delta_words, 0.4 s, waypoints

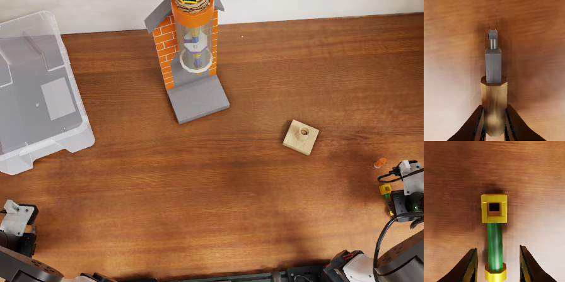R 456 856 178, -3 97 26, 99 -1 14, 31. L -437 878 64, 0 100 0, 100 0 -5, 15. Camera 893, 0 93 37, 100 0 0

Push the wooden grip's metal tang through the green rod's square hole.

R left 1 down 20 tipaway 0 close 1 L tipaway 0 close 8
